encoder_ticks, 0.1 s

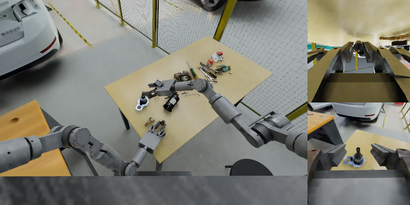R joints 134 -90 -102 -49 57 46 -53, 689 37 166, 39 72 -57, 88 -47 0, 60. L joints 41 110 66 -45 5 70 24, 515 -53 30, 83 -45 -34, 48 88 0, 25. Torso joints 22. Base. Camera 108 -1 869, 57 0 -82, 0 -100 0
3568,1030,887,1492,2697,2573,1447,60,2511,3298,2798,1532,2100,2845,2325,25,22,0,0,2048

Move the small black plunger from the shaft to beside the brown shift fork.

3568,1030,887,1492,2697,2573,1447,62,2511,3297,2796,1522,2102,2855,2326,46,22,0,0,2048
